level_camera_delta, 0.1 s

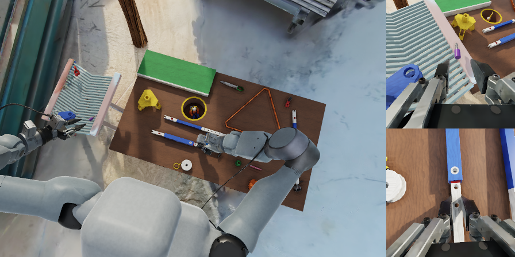R 32 1372 248, -47 87 14, 29 1 96, 14. L -481 1164 311, 58 65 49, 71 -11 -69, 32. Camera 1541, 0 97 24, 100 0 0

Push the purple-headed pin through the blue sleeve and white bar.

R500500500500500500486 L501503502501498500499
